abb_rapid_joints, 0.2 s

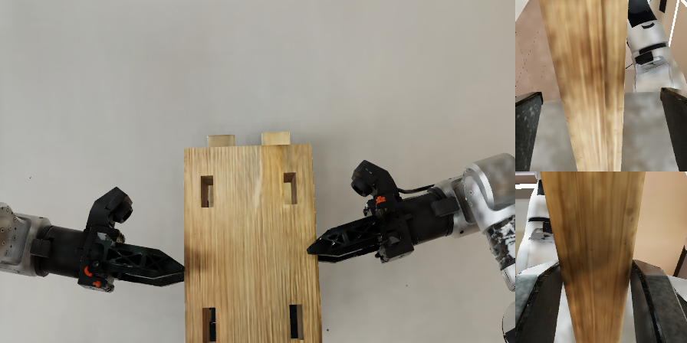R joints -56 -54 55 27 80 85 86, 226 -66 191, -26 97 -1, -1 -1 -100, 26. L joints -61 67 -76 18 -104 70 -78, 210 77 193, -21 -98 1, 1 1 100, 46. Camera 91 0 948, 28 -1 -96, -4 -100 0
T_ROB_R: MoveAbsJ [-55.9,-53.8,54.6,27.4,79.9,85.4,86.1], vmax, fine, tool0;
T_ROB_R: g_MoveTo 26.1;
T_ROB_L: MoveAbsJ [-61.0,66.8,-76.5,17.9,-104.5,70.1,-78.0], vmax, fine, tool0;
T_ROB_L: g_MoveTo 46.1;

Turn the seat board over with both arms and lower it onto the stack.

T_ROB_R: g_MoveTo 0.0;
T_ROB_L: MoveAbsJ [-64.0,61.9,-77.6,22.0,-99.3,72.0,-81.5], vmax, fine, tool0;
T_ROB_L: g_MoveTo 45.6;
